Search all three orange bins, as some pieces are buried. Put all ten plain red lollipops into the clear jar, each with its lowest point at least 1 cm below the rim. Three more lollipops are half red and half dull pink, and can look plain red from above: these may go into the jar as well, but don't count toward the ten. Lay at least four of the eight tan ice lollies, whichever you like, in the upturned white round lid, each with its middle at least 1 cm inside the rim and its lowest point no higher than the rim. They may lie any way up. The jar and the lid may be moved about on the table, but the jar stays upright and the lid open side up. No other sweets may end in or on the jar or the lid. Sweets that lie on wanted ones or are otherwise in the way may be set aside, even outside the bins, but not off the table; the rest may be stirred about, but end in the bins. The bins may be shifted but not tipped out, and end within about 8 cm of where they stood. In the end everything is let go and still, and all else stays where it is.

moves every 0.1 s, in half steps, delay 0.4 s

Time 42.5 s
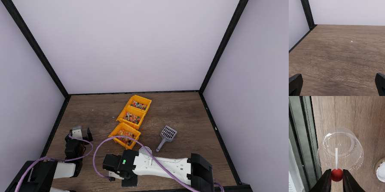C549 R485693284498600500498500600013 L403694349473522594596505526088

R502484504504500506500
R502484502504500506500
R502486502502500506500
R500492504
R500494504
R500494502
R502500504
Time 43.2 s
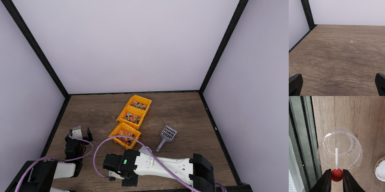C549 R486692284497600501498499600013 L403694349473522594596505526088

R502506506
R504524506
R502536508
R499554510
R495562512502500506500
R489566511504500508500
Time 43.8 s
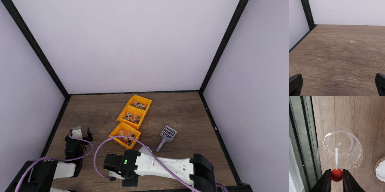C549 R486693283497600501498499600013 L403694349473522594596505526088

R485566511504498508500
R483554511504498506500
R483546511
R487530509
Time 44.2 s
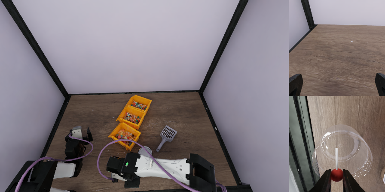C549 R488703283499600500498500600013 L403694349473522594596505526088

R492520508
R496512508502498502514
R498512508500498500512
R502512506500498498509
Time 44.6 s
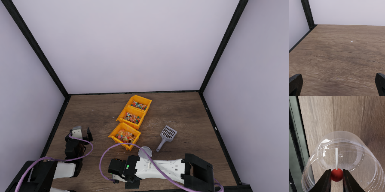C549 R487709284496600501498499600013 L403694349473522594596505526088

R502510506
R502510506
R502510506
R502510506
